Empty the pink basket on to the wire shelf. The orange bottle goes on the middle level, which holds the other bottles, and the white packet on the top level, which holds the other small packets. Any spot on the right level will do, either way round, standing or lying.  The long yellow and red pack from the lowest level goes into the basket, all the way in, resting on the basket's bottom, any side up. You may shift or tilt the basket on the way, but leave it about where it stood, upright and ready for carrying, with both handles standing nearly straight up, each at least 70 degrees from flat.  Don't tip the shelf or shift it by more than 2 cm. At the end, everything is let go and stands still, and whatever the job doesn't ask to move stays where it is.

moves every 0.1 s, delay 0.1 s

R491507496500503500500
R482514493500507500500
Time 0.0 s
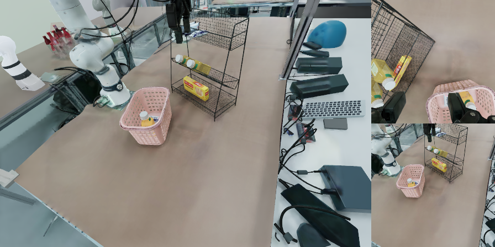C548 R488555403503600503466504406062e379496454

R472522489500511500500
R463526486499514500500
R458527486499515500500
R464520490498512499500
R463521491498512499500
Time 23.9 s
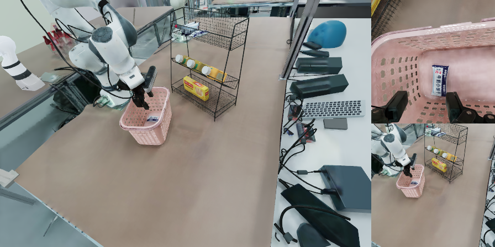C548 R435626404510597520480522404057e354494459

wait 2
R500509500
R500518500
R501532499500500502500
R502545498
R502545496
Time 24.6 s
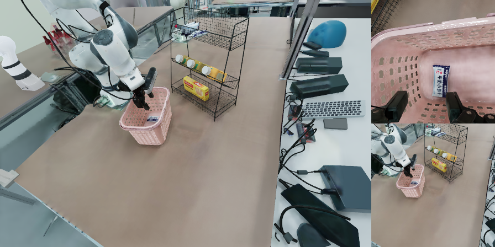C548 R434630406511597521480522405057e356494458

R502550495499500503500
R502552494498500503500
R502547494498499503500
R501546494498499503500
R501543494498499503500
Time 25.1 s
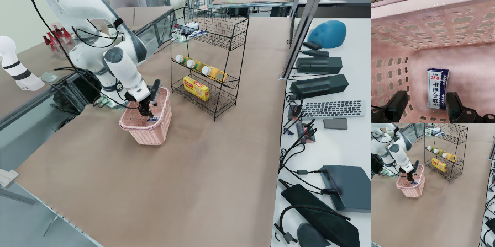C548 R435646406509598520479521405057e370495452

R501537494
R501533494
R502529494
R504525494
R504521494
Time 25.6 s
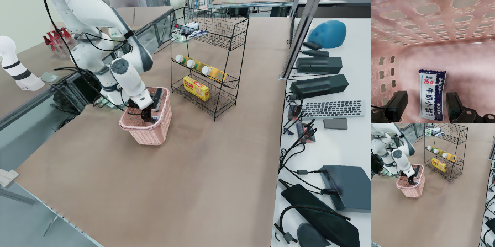C548 R434656406508598519479520404057e380497448

R504516493497499502500
R503513491494499502500
R503510490491499502494
R501509491490499503494
R499509493490500504493
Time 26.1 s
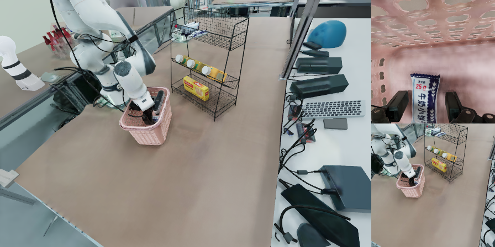C548 R434659403508599513479514403050e384499447

R497508493490500504500
R497507494492500504460
R497505495495500503460
R497504495497500502460
R498504495498501502461
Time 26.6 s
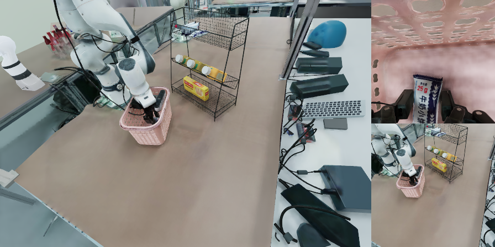C548 R434660403506600506480507402038e385499448

R498504495498501502464
R498504495498500502464
R498504496498500501464
R498504496
R497504497
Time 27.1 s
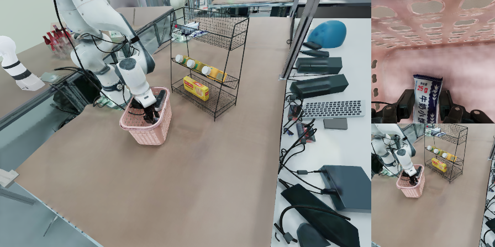C548 R434660402505600504479505402036e385499448

R497504497
R497504497
R497495497
R497485497
R498466498
R498449501
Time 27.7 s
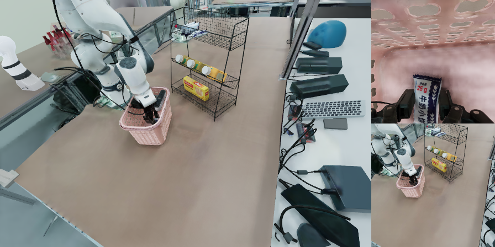C548 R434659401504600502480503402034e382498449

R500430506503501499466
R501416508503501498466
R500408507503501498466
R497430505
R496430505
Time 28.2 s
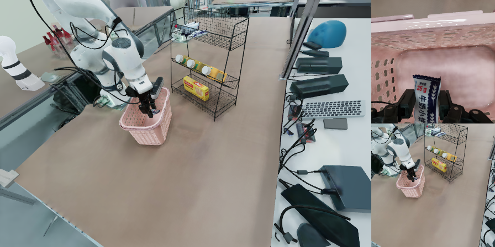C548 R435638400504600503479504402034e361495454

R496431506
R498424505501499500490
R506420506500496498490
R512419508501494496490
R523425513502490493490
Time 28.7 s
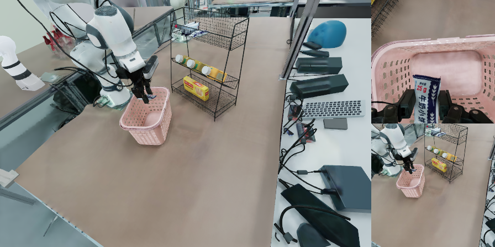C548 R437611401507600503481505402033e343496461

R534431518503486490490
R546436524505481487490
R552440528506479486490
R556442529506477485490
R556442528506477485490
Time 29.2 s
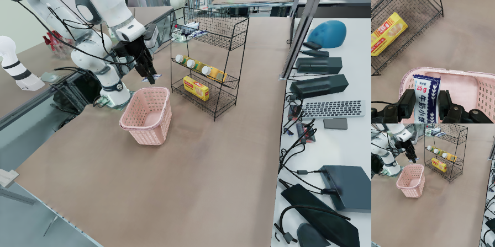C548 R451590405521598506498507400033e336498462

R557442526506476484490
R557443525506476485490
R558444524506476485490
R560444524506475485490
R561445525505476485490
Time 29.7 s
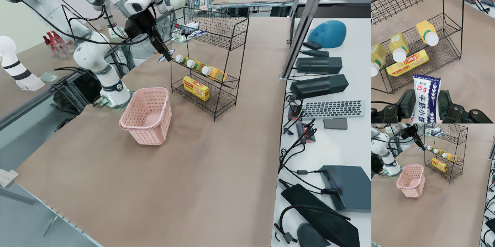C548 R472571413539590517525508403033e339498456

R562446525505476485490
R558454525504479488490
R553462524503482490490
R549468523502484492490
R548473525502486493490
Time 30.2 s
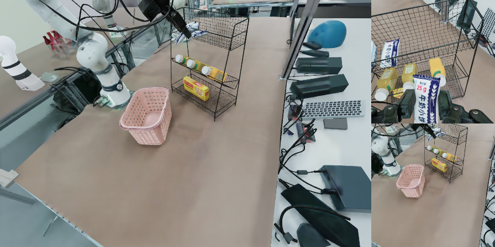C548 R492555420549582530546505411033e350496451

R548476526502487494490
R545478526502488495490
R546481527502489496490
R547483528502490496490
R546485528502490496490
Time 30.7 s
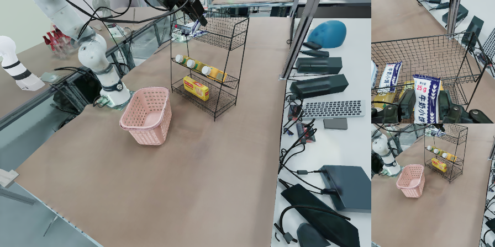C548 R508549428551578536555502416033e363495452

R547486530502491496490
R548487531502491496490
R546488530501491496490
R541498527501491497490
R536507524501492497490
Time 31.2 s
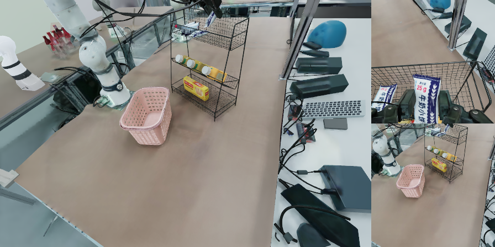C548 R522547435552576538558501419033e375495454

R525519519502493498490
R516525514502494498490
R510525510501495497490
R506515508501495497490
R503511508502496496490
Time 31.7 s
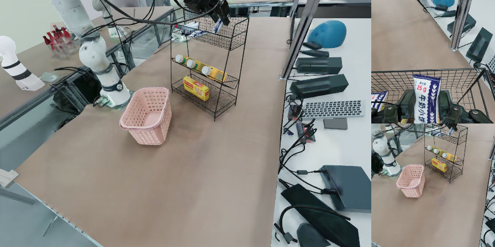C548 R528558437550577539561501421033e383497456

R503508509502496496490
R502508508502496496490
R502508509502496496490
R503507509503496497490
R503506509503496497490
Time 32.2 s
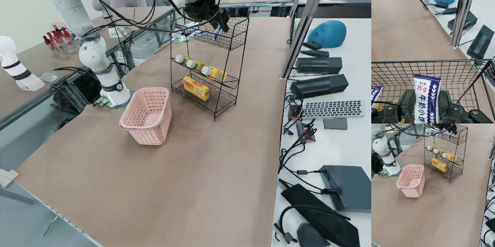C548 R528562437550577540562500421033e384497456

R504505509502497497490
R504505509502497496490
R504503510502497496490
R504500511502496496490
R504498511502496497490
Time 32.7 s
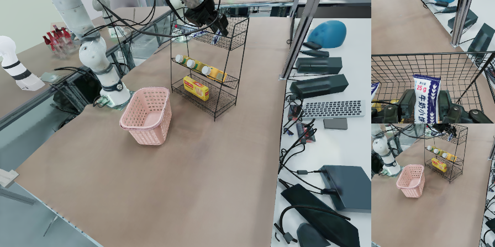C548 R527565436550577540561501421033e384497456

R504497511502496497490
R504497511502496497490
R504497511502496497490
R504498510502497497490
R503499507
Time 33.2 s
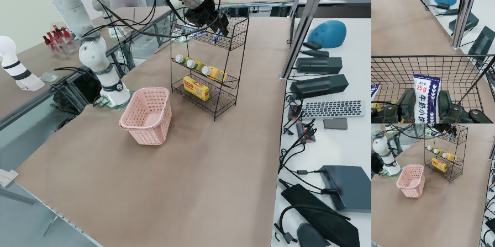C548 R528565438551575542563500422033e384497456

R501500504
hold
hold
hold
R499499500500500501521
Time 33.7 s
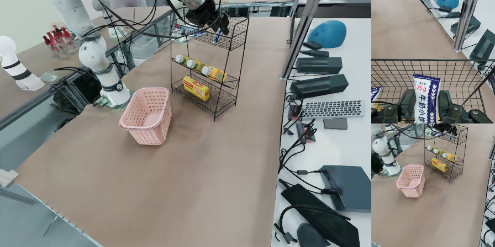C548 R529565439552574543564500423033e384497457

R499499500500500501521
R499499500500500501521
R499499500500500501516
R499499500500500501509
hold
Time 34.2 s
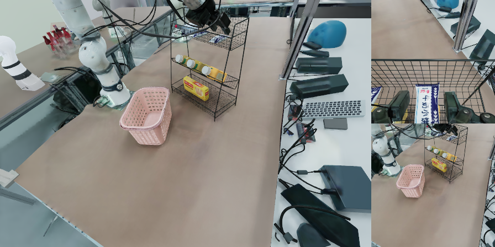C548 R529565439552574543564500423053e384497457

hold
hold
hold
hold
hold
hold
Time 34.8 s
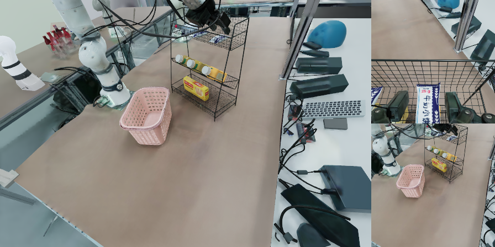C548 R529565439551574543564500423054e384497457

hold
hold
hold
hold
hold
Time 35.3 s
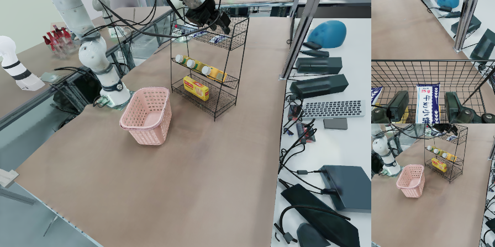C548 R528565439551574543564500423054e384497456

hold
R498493497
R495485495
R489471490
R483459487
R473460482
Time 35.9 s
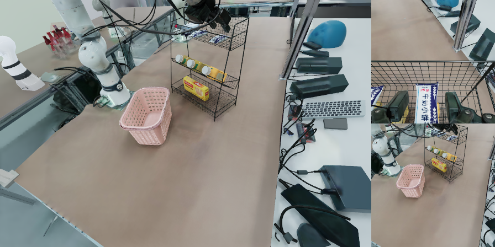C548 R527560437550575542564500423054e383497456

R464465479
R461475479
R457486480502502500500
R454495482503505501500
R453501484504506502500
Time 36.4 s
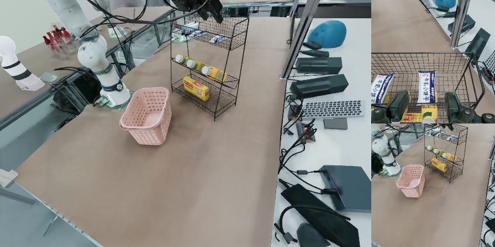C548 R516550426551576540562500421054e374495453

R454506489505509504491
R456509492505511505491
R457514495506515507486
R459518496506517508493
R460521497507520508487
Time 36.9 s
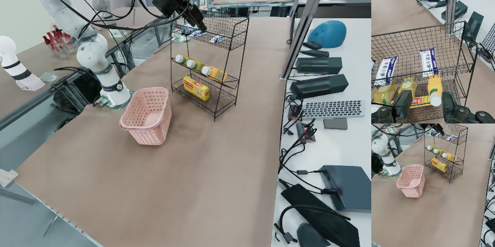C548 R502553420549579537550509414041e363495452

R461522497506522508493
R462524497506522508487
R463524498506523509493
R466526500506523509489
R468527502506523509495
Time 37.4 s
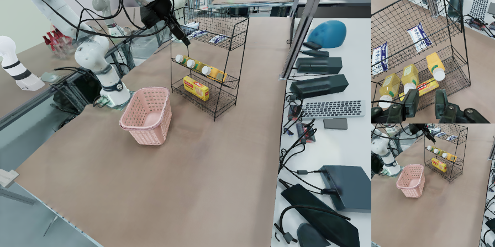C548 R487562415545584530520523405023e353495454

R471530504505523508491
R473532506505523508495
R476535509505523509492
R478537511505523509495
R481539513505523509494
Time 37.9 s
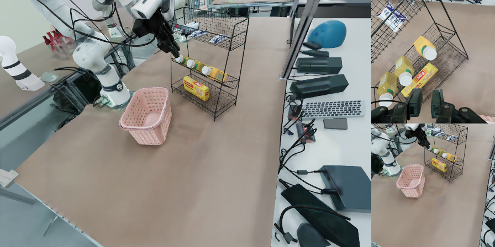C548 R478573415539589524487531406010e348495458

R483541514505523509500
R485542516505523510500
R486543517504523510500
R488544518504523510500
R489545517504524510500
